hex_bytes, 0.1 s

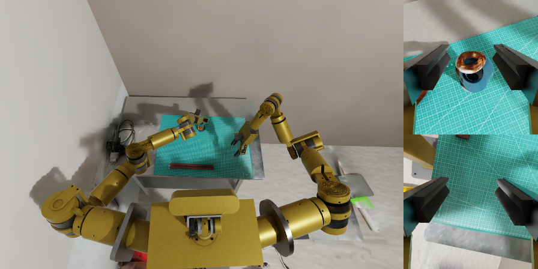R 192 1099 547, -25 97 -5, -17 0 99, 61. L 2 1143 804, 24 77 59, 93 0 -38, 56. Camera 1252, 0 86 51, 100 0 0

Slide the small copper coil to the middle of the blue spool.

80080080080080080050B7FC80180A8008008005B8
